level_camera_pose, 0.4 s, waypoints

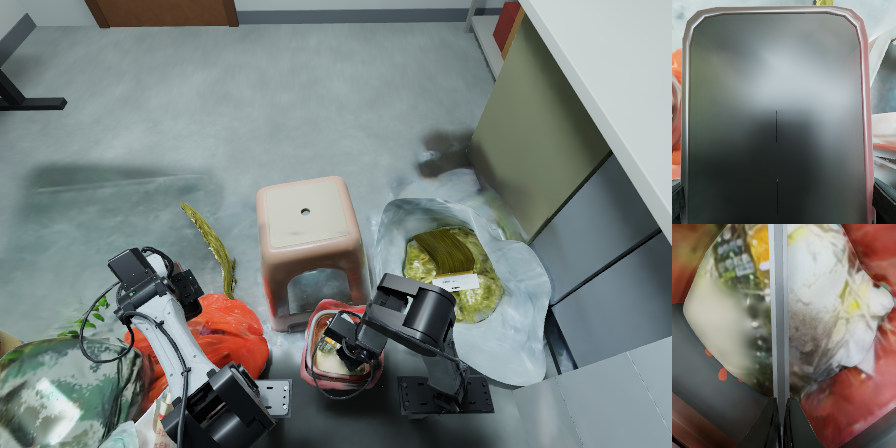R 43 1012 234, -13 98 13, 78 2 62, 6. L -376 756 299, -26 89 38, 82 -1 57, 82. Camera 1297, 0 84 55, 100 0 0
R511753309487598513578502562006 L406689325474589538582499557082

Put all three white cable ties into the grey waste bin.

R512762308490599512579500562003 L415684335477588541587500549070
